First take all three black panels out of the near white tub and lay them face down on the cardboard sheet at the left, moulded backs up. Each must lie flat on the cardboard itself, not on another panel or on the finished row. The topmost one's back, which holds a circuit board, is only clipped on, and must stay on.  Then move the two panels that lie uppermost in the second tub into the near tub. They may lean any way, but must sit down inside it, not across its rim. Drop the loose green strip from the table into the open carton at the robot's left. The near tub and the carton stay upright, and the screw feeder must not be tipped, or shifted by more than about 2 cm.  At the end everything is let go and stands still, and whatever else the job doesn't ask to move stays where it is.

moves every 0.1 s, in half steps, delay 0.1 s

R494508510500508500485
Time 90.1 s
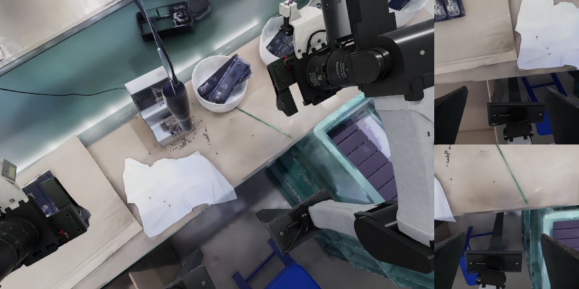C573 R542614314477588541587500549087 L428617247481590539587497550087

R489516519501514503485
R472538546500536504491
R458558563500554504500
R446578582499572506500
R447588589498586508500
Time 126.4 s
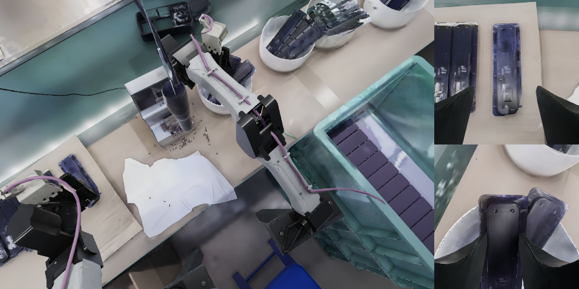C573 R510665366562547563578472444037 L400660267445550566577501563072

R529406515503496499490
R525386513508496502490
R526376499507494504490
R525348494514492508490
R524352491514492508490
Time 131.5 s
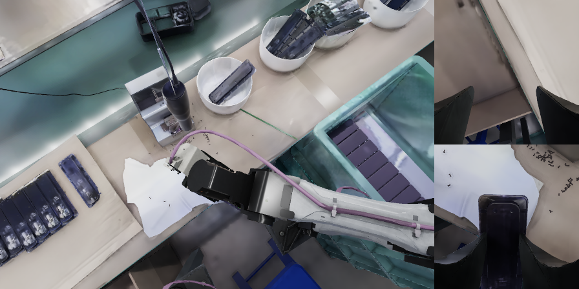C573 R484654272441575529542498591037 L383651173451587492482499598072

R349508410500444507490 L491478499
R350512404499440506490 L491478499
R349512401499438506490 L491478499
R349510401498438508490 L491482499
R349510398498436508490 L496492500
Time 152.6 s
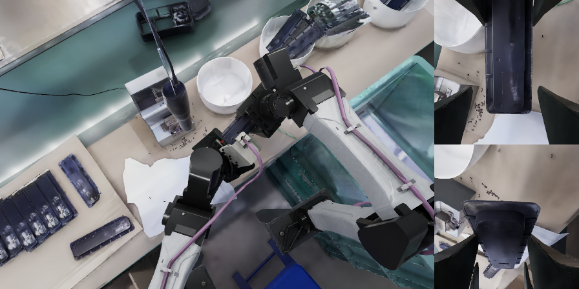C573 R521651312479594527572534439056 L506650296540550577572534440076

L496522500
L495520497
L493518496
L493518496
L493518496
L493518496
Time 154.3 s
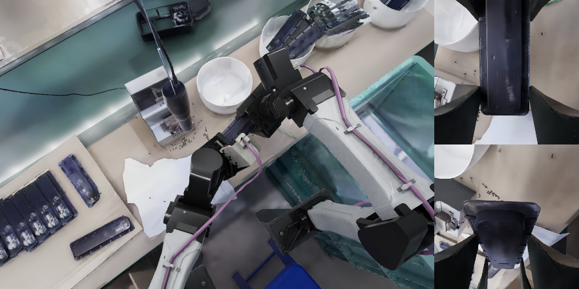C573 R521651312479594528572534439056 L506653296540550576572534440055

L498500499498500499489
L498498499500500500489
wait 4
R500500500500500500518
R500500500500500500518
R500500500500500500513
L503496502
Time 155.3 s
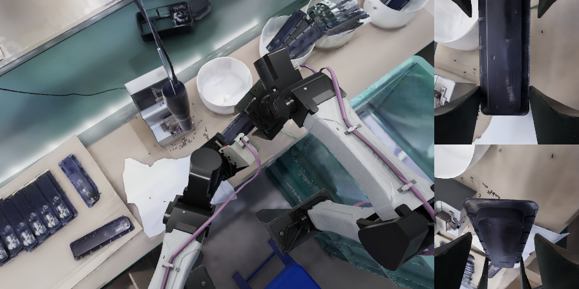C573 R521651312478594528572535439073 L505654296540551576572534439055

L503496502
L503496502
L503496502
L503496502
R503488495 L503496502
R505474491 L503496502
R508450491 L502496501
R507424500 L502496501
R511422521511502497500
R518434541513504489500
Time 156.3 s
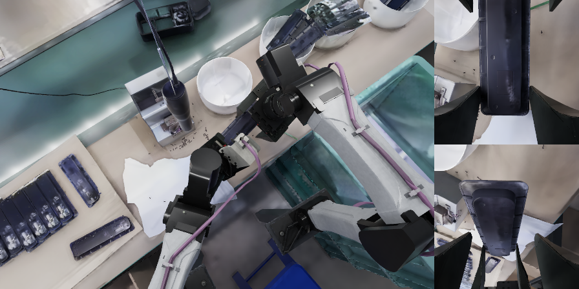C573 R522644309480595525572532439073 L506654296540551576572534439055

R534458583520510470500 L493500489
R550482623525518450500 L486502473
R569498650529524431500 L468502437497496498490
R583498661534530423500 L454496410495494497490
R591496668537530418500 L438486393480480490490
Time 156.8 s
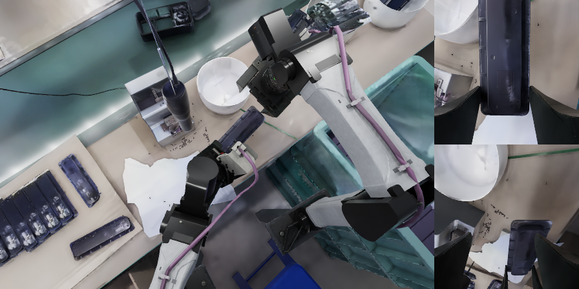C573 R527639330505592539575522437073 L502654287539552576573533440055

R598494668538532416500 L433478390465468484490
R602500665537532418500 L425472392459458478490
R605502663536532419500 L419464398459450475490
R605506663534530423500 L410450414467446473490
R603508659533530424500 L404450422471446474490
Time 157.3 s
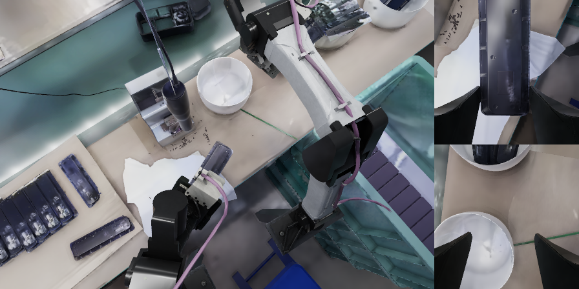C573 R538642362549569553570505429073 L483653260524573563589510455055

R602516654531530425500 L411466438486438480490
R600518648528530426500 L422478451498430487490
R596518632523528430500 L420488455504422493490
R593516614518528431500 L406508446498412496490
R581508576509524442500 L395530442493408496490
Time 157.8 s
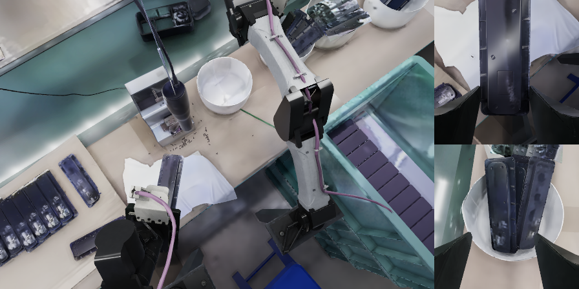C573 R549648395575533557560501420073 L464648249499573568600502499055

R569504541498522452500 L388536442493406496490
R551498512492518467500 L384536440495406497490
R539494500493514477500 L383534442496408500490
R533500496495512485500 L385532443496410500490
R530504497497510489500 L386532441497410498490
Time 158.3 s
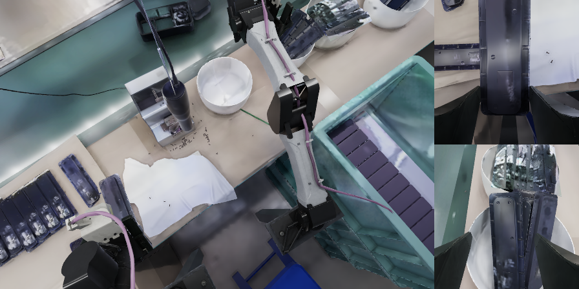C573 R554648400582520553556491418073 L441653239461573556583502556055

R529506499498510492500 L387534440497408498490
R530510497498510492500 L388540438495408497490
R525510496499508495500 L390538434495408497490
R517510499499506495500 L389536432497406498490
R507512497 L392534431498406499490
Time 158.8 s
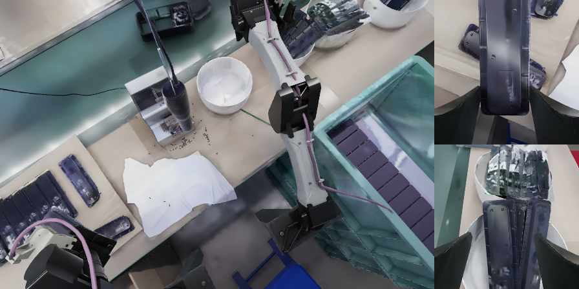C573 R557648400585517551553490416073 L420659230440574528545502589055

R500508500 L388524433498404503490
R497510501 L386514437499404506490
R497508501 L377502441501402510490
R497506501 L390498446502408513490
R497502501 L404502450501414514490
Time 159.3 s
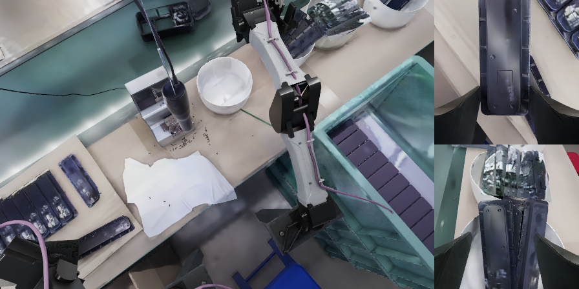C573 R558649400585516549551488415073 L397668218438577486484505599055

L420516455501438514490
L430530454500458512490
L449534460498476508490
L466534468495486504490
L483524478495490501490
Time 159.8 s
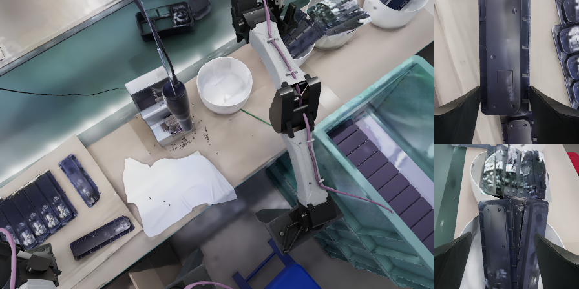C573 R558649400585516549551488415073 L383673213438574473460500591055

L498520480492492498490
L504516481491494495490
L504512481492494498490
L504512481492494498490
L504512481492494498490
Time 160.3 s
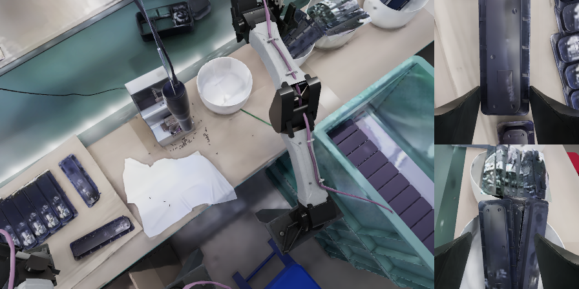C573 R558649400585516549551488415073 L383674212438573472459500591055

L505512484493494496490
L504508489495496497490
L502504492
L503500495
L504502498
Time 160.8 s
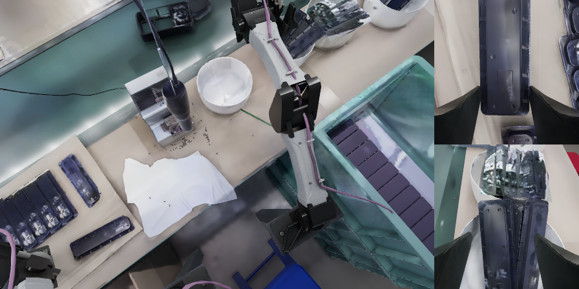C573 R558649400585516549551488415073 L383675211439573469457503590055

hold
hold
hold
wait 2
R504512509497500498495 L499512502
R509522517494498494495 L499522502
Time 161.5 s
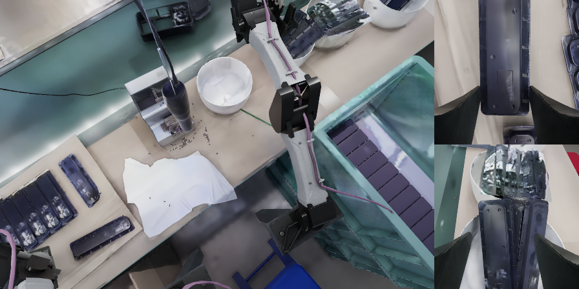C573 R558649400585516549551488415072 L383676210440573468457504590055

R516536528488498488500 L499532502
R528544528478498482500 L498536503
R538546525476500481500 L496530502
R543540521477500484500 L496526502501500503490
R539522512484500488500 L496518502
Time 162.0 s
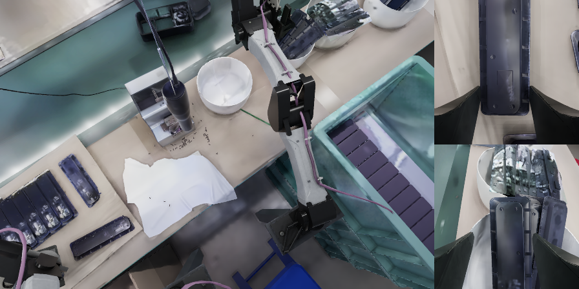C573 R560657407586512550552481417068 L384683210440574468457504590055

R534516509488500493500 L496514502
R527514505487500495500 L495510504
R525506505492500498500 L493508503
R528506507 L493506503
R527508509 L495508504
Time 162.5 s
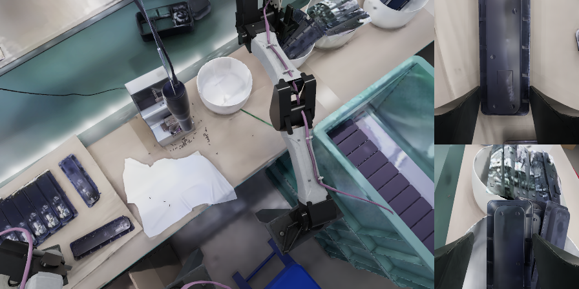C573 R562659407586512550551476418068 L384685210440573468457504590055

R530512508 L496506502
R530514508 L498506503
R531514507 L498504503
R529516506 L498504503
R527516505 L498504503
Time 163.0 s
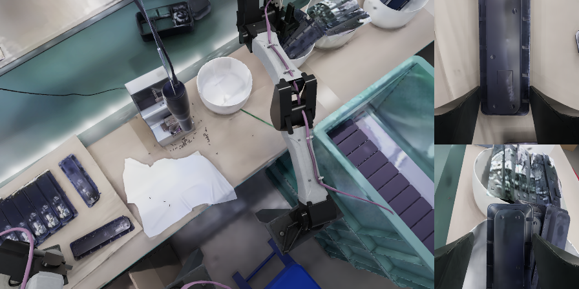C573 R563659408586511550552476418068 L383685210440573468456504590055

R527516505 L498504503
R527516505 L498504503
R527516505 L498504503
R526516504 L500504504
R523516504 L501502503
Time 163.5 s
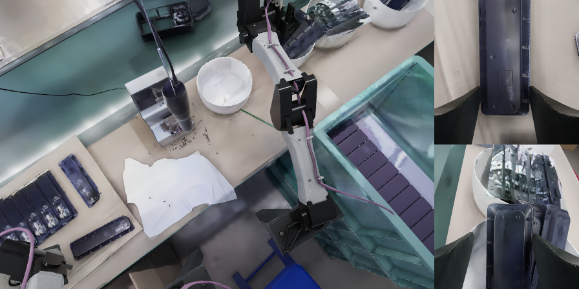C573 R564659408586512550552476418068 L383685210439572467456504590055

R520516502
R513514501
R509514501
R500512500
R491510499
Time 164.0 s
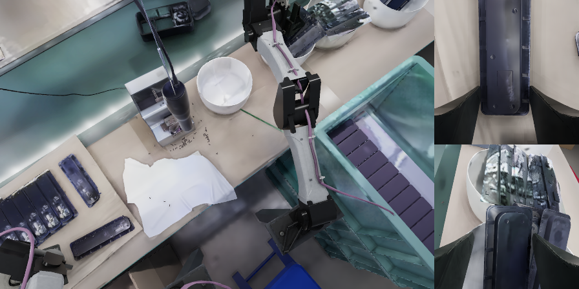C573 R567659409586512549551476417068 L383685210439572467456504590055

R491510499
R491510499
R491510499
R491508499
R493508500
R493508500
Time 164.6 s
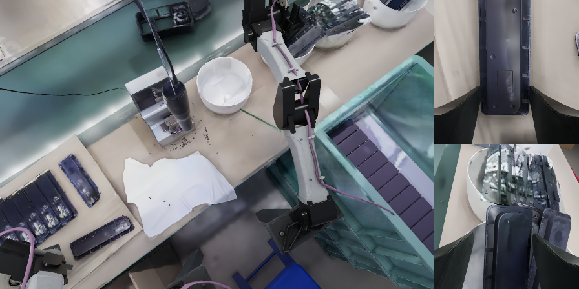C573 R567659409586512549551475417068 L383685210439572467456504590055

R493508500
R493508500
R493508500
R494506499 L501502503502500501521
R495506497 L501502503502500501521
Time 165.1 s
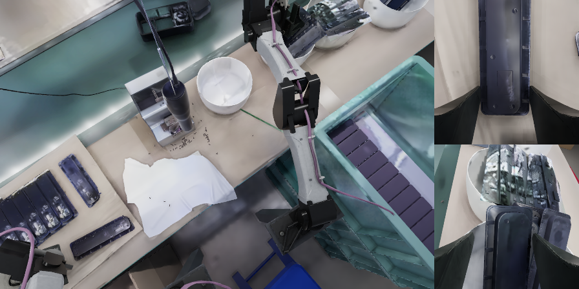C573 R567659409586512549550475417068 L383686210439573468456503590059

R496504495 L500500500500500500516
R497504493
R498498492 L495484501501500505500
R498496492492498498500 L491466504503500511500
R497496493492498498500 L485432505506500522500
